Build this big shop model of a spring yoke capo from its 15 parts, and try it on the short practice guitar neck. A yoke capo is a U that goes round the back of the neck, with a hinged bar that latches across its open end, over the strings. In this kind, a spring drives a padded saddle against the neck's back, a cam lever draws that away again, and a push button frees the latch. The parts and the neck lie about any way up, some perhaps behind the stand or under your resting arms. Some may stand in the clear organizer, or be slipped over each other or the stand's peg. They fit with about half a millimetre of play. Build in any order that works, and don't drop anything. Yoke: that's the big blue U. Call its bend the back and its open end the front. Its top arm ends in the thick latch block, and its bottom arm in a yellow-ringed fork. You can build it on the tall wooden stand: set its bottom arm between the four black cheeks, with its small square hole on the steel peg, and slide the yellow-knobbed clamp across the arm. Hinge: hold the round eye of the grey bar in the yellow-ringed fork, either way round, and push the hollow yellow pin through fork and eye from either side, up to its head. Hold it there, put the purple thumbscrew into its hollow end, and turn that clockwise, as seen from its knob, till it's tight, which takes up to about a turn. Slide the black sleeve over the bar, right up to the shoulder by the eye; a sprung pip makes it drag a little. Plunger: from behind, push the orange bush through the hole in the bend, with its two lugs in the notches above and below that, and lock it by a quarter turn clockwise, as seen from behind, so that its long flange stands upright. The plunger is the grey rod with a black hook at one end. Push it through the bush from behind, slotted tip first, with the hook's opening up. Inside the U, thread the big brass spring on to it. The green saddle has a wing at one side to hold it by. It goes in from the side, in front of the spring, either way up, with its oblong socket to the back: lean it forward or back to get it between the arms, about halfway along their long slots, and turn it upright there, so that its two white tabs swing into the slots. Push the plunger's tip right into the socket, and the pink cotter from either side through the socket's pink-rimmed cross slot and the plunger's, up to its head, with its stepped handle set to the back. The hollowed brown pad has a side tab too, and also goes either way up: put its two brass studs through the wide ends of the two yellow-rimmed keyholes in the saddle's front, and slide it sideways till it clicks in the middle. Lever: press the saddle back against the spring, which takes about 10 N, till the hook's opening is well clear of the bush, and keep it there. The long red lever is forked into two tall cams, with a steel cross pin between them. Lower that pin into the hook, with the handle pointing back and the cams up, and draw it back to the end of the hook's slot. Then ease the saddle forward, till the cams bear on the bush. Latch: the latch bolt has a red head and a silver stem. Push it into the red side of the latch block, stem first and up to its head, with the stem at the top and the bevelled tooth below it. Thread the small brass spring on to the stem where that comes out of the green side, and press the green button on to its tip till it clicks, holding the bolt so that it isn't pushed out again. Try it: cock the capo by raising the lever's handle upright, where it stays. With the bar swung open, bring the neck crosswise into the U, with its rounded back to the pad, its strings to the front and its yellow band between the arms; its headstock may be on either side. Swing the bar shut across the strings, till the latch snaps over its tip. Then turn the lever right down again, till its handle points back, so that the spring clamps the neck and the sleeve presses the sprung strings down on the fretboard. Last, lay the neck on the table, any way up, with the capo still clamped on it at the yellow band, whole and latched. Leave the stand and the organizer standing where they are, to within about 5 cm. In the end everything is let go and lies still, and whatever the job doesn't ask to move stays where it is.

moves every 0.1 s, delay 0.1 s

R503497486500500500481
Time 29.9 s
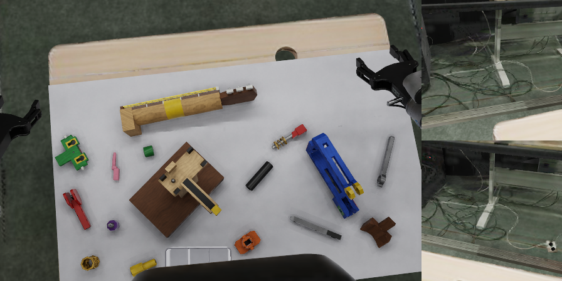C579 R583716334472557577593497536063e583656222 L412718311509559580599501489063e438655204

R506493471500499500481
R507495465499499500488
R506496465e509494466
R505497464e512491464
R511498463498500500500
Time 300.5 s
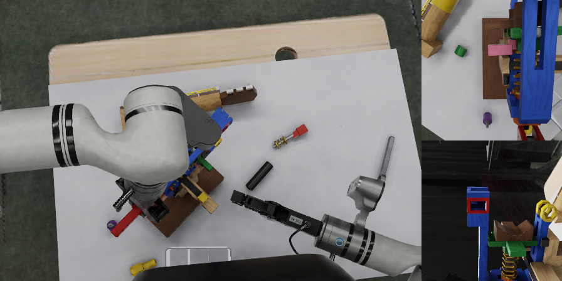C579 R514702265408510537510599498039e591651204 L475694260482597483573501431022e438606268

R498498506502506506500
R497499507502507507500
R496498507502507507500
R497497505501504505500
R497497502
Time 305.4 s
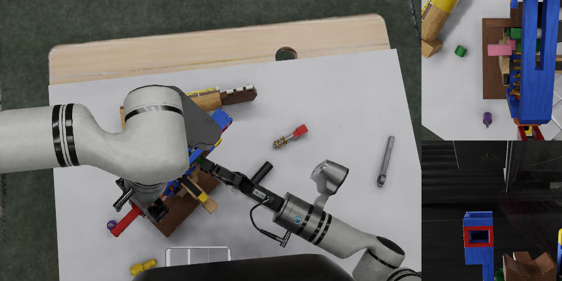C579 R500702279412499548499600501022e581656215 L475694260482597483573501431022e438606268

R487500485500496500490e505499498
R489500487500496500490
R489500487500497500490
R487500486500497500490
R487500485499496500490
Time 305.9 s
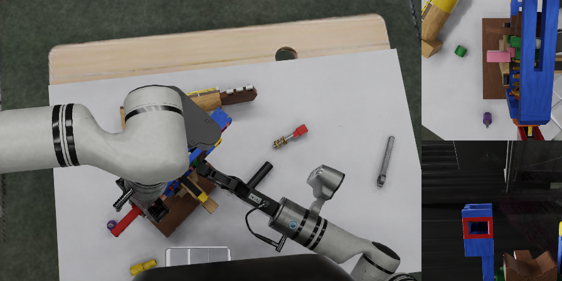C579 R498702277413499549499600501022e581656214 L475694260482597483573501431022e438606268

R488500486500496500490
R489500487500495500490
R490500488500495500490e503500503
R490500488500496499490
R491500489500496500490
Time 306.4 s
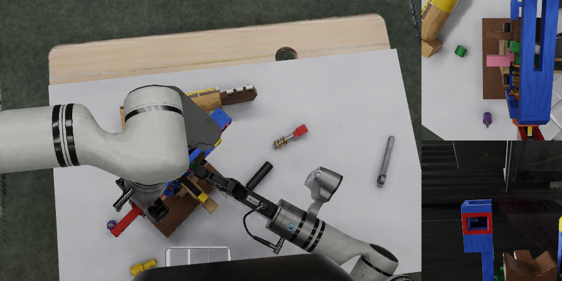C579 R497702276413499549500600500022e581656214 L475694260482597483573501431022e438606268

R491501489500496500490
R492500490500496500490
R492500490500497500490
R492500490500497500490
R492500490500496500490
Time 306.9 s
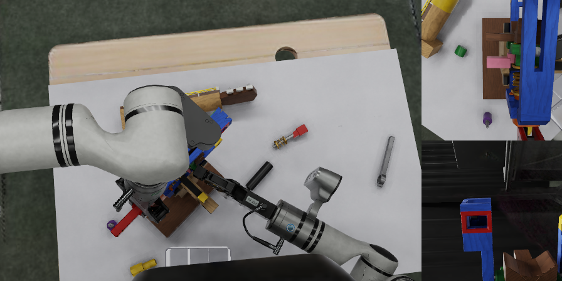C579 R497702276413499548499600500021e582656213 L475694260482597483573501431022e438606268

R492500490500496500490
R492500490500496500490
R492500490500497500490
R492500490500497500490
R492500490500496500490
R492500490500496500490
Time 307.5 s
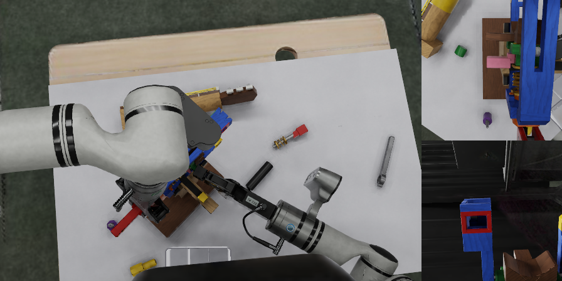C579 R497702276413499548499600500021e582656213 L475694260482597483573501431022e438606268

R492500490500496500490
R492500490500497500490
R492500490500497500490
R490500488500497500490
R488500487501496500490
R487500485500496500490
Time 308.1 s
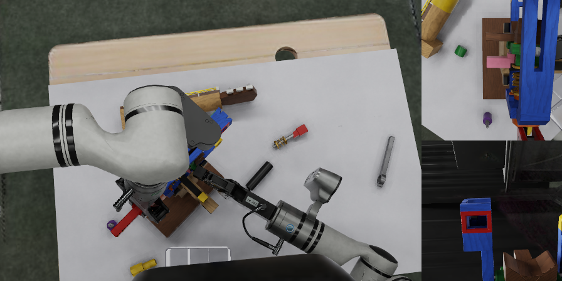C579 R497702276413499549499600500021e582656213 L475694260482597483573501431022e438606268

R488500486500496500490
R488500486500495500490
R488500487500495500490
R488500487500495500490
R488500487500495500490
R489500487500495500490
R489500487500495500490
R488500487500495500490
R487500485501495500490
R485500483501495500490
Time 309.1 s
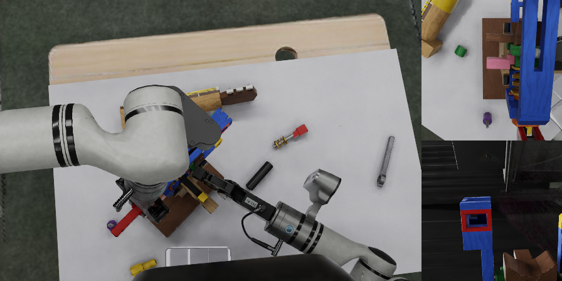C579 R497702275413499549499600500021e581656213 L475694260482597483573501431022e438606268

R485500484500496500490
R486500485500496500490
R487500485500495499490
R487500485500494499490
R487500485500494500490
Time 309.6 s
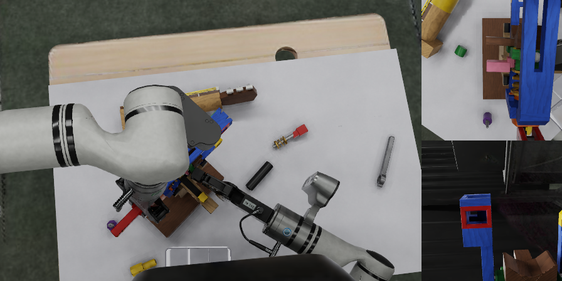C579 R496702275413500550500600500021e581656212 L475694260482597483573501431022e438606268

R488500486501495500490
R488500486501495500490
R489500487500496500490
R489500488500496500490
R490500488500495500490
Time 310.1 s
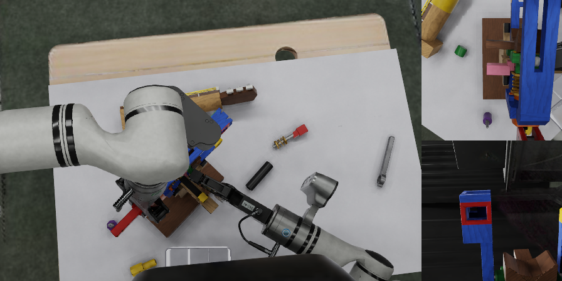C579 R496702274413499549499600500021e581656212 L475694260482597483573501431022e438606268

R490500488500495500490
R490500488500496500490
R490500488500496500490
R490500488500496500490
R490500488500496500490 L499501499500501499490
R490500488500496500490 L497503499501502497490
R490500488500496500490 L495503499501501497490
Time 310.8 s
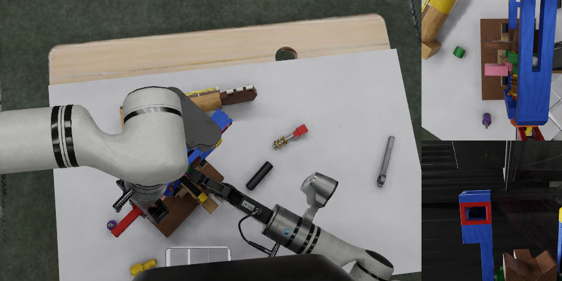C579 R496702274413499549499600500021e581656212 L476694260483597483572500430022e438606268

R490500488501496500490 L496503500
R490500488501495500490 L499503500
R490500488500495500490 L499503500
R490500488500496499490 L499503500
R490500488500496499490 L500503500
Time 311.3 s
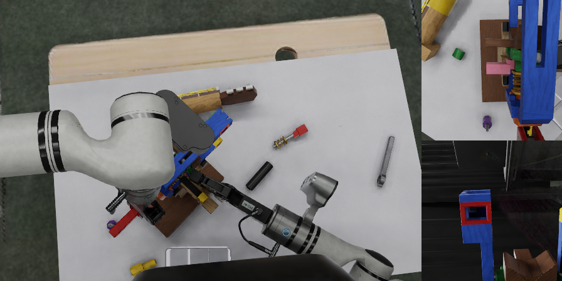C579 R496702274413499549499600500021e581656212 L474695260485598484571500430022e435607267

R490500488500496500490 L500503500
R490500488500496500490 L500502499
R490500488500496500490
R490500488500495500490
R490500488500495500490
R490500488500496500490
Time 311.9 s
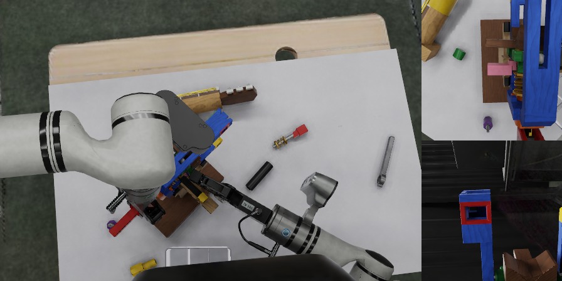C579 R496702274413500549500600500021e581656212 L474696260485598484571500430022e435607267

R490500488500496500490
R490500488501496500490
R490500488501496500490
R490500488500496500490
R490500488500496500490 L500501500
R490500488500495500490 L500502500
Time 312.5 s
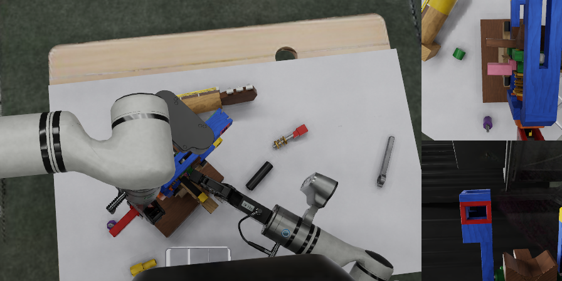C579 R496702274413499549500600500021e581656212 L474696260485598484572500430022e435608266

R490500488500495500490 L501503500
R490500488500496500490 L501503500
R490500488500496500490 L501504500
R490500488500496500490 L501505500
R490500488500496500490 L501505500
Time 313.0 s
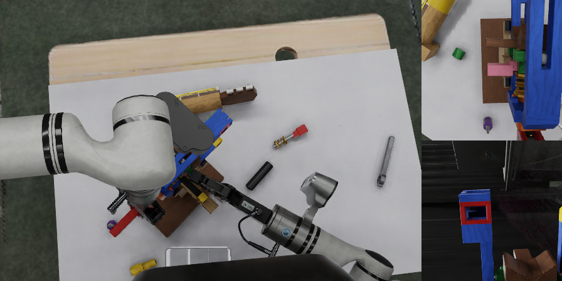C579 R496702274413499549499600500021e581656212 L474698260484598484572500430022e435609266

R490500488500496500490 L501504500
R490500488500496500490 L501502500
R490500488500496500490 L501502500
R490500488500496500490 L501502500
R490500488500496500490 L501502500
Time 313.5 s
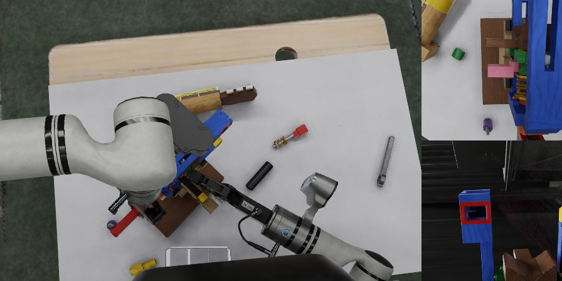C579 R496702274413499549499600500021e581656212 L474700260484598484572500430022e435609266

R490500488501495500490
R490500488501495500490
R490500488500496500490
R490500488500496500490
R490500488500496500490
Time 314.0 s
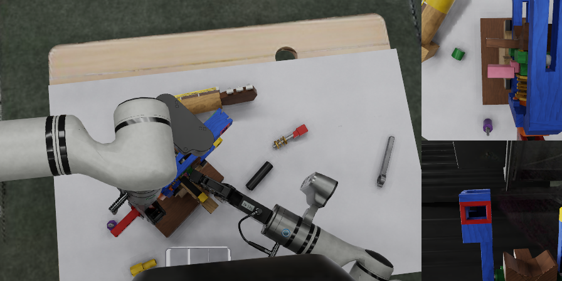C579 R496702274413499549499600500021e581656212 L474700260484597484572500430022e435610266

R490500488500496500490
R490500488500496500490
R490500488500496500490
R490500488500496500490 L500500500
R490500488500496499490 L498501499
R490500488500496499490 L497501498
R490500488500495500490 L496500497
R490500488500495500490 L495500495
R490500488500496500490 L494500494
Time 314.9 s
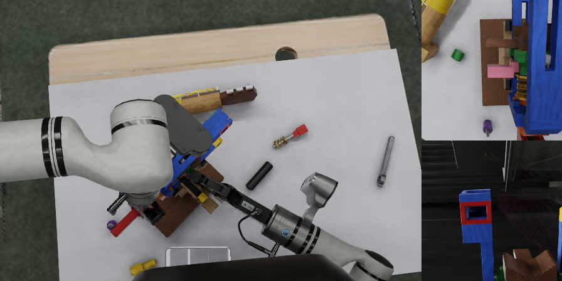C579 R496702274413500549500600500021e581656211 L474700260485598485571500430022e434610266

R490500488500496500490 L495500496
R490500488501496500490 L496500497
R490500488501496500490 L496500497
R490500488500496500490 L496500497
R490500488500495500490 L496500497
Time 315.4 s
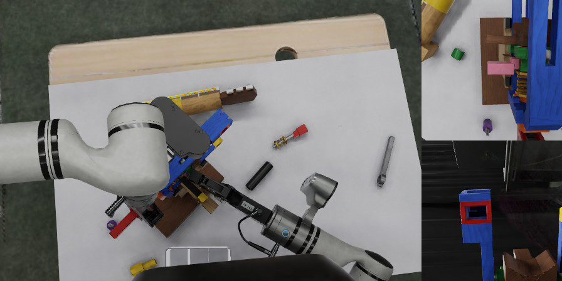C579 R496702274413499549500600501021e581656212 L474700259486598485571500430022e434610265

R490500488500495500490 L496500497
R490500488500496500490 L496500497
R490500488500496500490 L496500497
R490500488500496500490 L496500497
R492500491500496500490 L497500498
R495500493500496500490 L498500499
R497500495500496500490 L500500500
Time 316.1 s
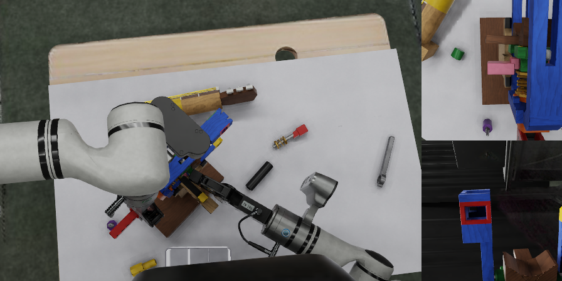C579 R496702274413499549499600500021e581656212 L474700259486598485572499430022e434610265

R498500497501496500490 L501499501
R500500499501497500490 L501499502
R501500500 L502499502
Re508499504 L501499502
R501500500e508499504 L501499502
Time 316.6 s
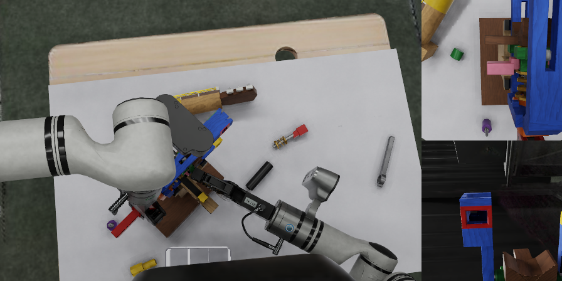C579 R496702275411499546499600501021e582656215 L475700260485598484572499430022e435610266

R502500501 L501499502
R501500500
R502500501 L501499501
R503500502 L501499501
R503500501
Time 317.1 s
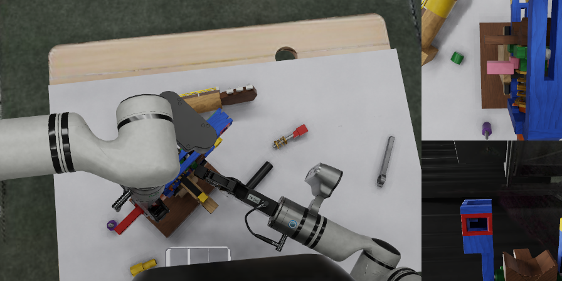C579 R498702276411499546499600501021e583656217 L476700261485598484572500430022e436610266

R501500499
R499500498
R498500497
R498500497
R498500497
R498500497
R498500497
R498500497
R499500497
R499500499500500500514
R500500500500500500514
R506500497500500500511
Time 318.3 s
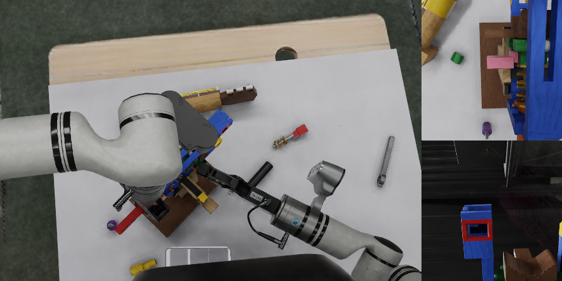C579 R498702277411499546499600501027e584656217 L476700261485598484572500430022e437610266

R514500497
R516502496
R510501498
R508502499
R509501499
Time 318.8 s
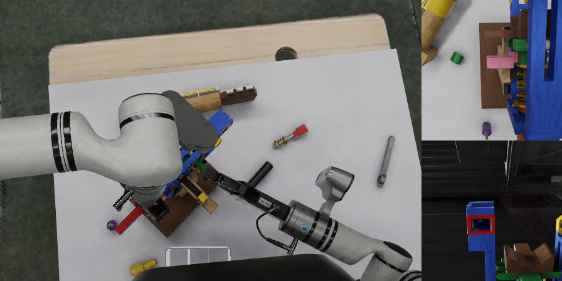C579 R502702274411498545499600501034e586655216 L476700261485598484572500430022e437610266

R510502499
R509502499
R508502499
R508502500
R508501500
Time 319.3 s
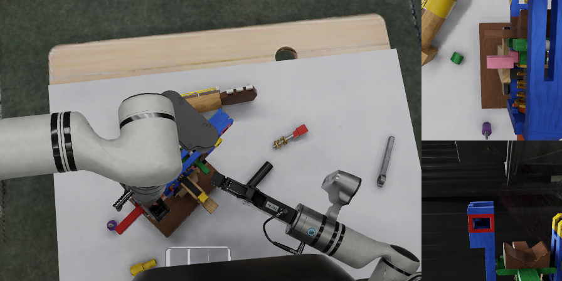C579 R505702273411498545499600501034e587655215 L476700261485598484572500430022e437610266

R506501501
R504501502
R503501502
R503501502
R502501503
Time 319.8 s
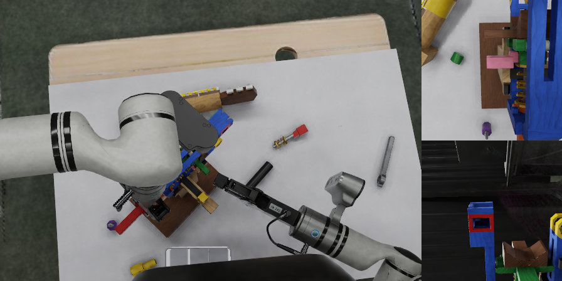C579 R506702272411499545499600501034e588654215 L476700261485598484572500430022e437610266

R502501503
R502501503
R502501503
R502501503
R502501502
R502501501
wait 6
L500500500500500500514
L500500500500500500514
